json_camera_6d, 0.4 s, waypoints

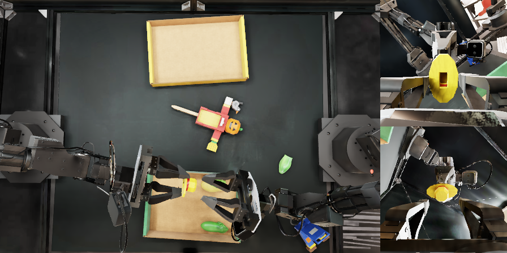R 36 136 614, -97 -22 -11, -2 51 -86, 53. L -17 124 614, 97 22 11, -25 82 51, 37. Camera 847, 0 -7 -100
{"right": {"position": [0.036, 0.136, 0.614], "rotation": [-0.243, 0.833, 0.498, -0.020, 0.509, -0.861], "gripper": 0.053}, "left": {"position": [-0.017, 0.124, 0.614], "rotation": [-0.018, 0.524, -0.852, -0.246, 0.823, 0.511], "gripper": 0.037}}

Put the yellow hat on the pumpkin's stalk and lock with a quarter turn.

{"right": {"position": [0.009, 0.130, 0.614], "rotation": [-0.246, 0.831, 0.499, -0.024, 0.509, -0.860], "gripper": 0.052}, "left": {"position": [-0.017, 0.124, 0.613], "rotation": [-0.017, 0.525, -0.851, -0.244, 0.823, 0.512], "gripper": 0.026}}
